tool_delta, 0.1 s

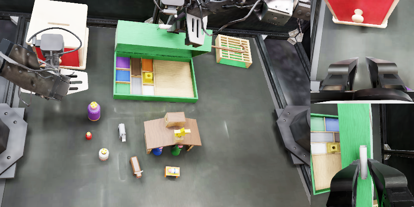R 136 489 507, -42 85 31, -6 -37 93, 12. L -138 643 389, -7 84 54, 99 -2 16, 12. Camera 700, 17 86 48, 98 -19 0

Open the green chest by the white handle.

R498540506495501499488 L500500500500500500499
